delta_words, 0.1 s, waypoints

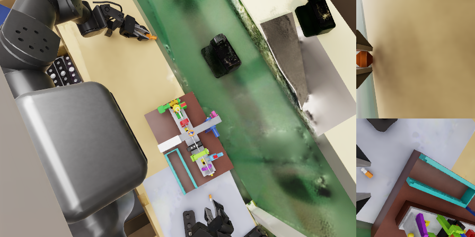R 133 881 -196, -13 82 55, 58 -39 71, 39. L -158 949 582, 76 64 -7, 10 -1 99, 23. Camera 973, 0 98 18, 100 0 0

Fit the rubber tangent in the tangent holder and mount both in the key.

R right 3 down 7 away 6 tipaway 2 ccw 20 tipright 13 open 8 L near 1 close 13
